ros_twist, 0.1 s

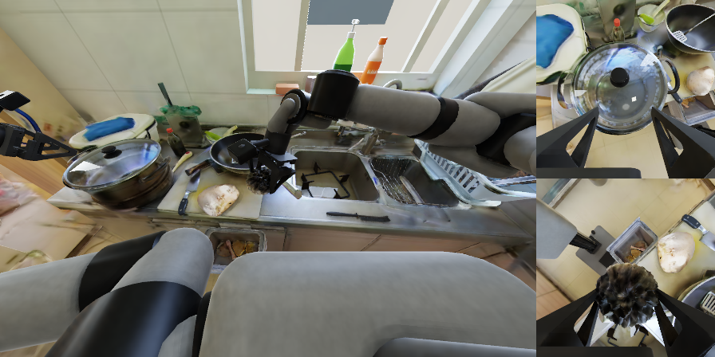R 332 75 216, -25 28 -93, 76 65 0, 74. L 416 641 260, 61 -23 -76, -35 -94 1, 81. Base. Camera 64 62 501, 70 0 -72, 0 -100 0

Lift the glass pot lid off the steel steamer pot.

right_twist: {linear: {x: 0.000, y: 0.000, z: 0.000}, angular: {x: 0.00, y: 0.00, z: 0.00}}
right_gripper: {position: 0.067}
left_twist: {linear: {x: 0.000, y: 0.000, z: 0.000}, angular: {x: 0.00, y: 0.00, z: 0.00}}
left_gripper: {position: 0.080}
cmd_vel: {linear: {x: 0.014, y: 0.047}, angular: {z: -0.09}}
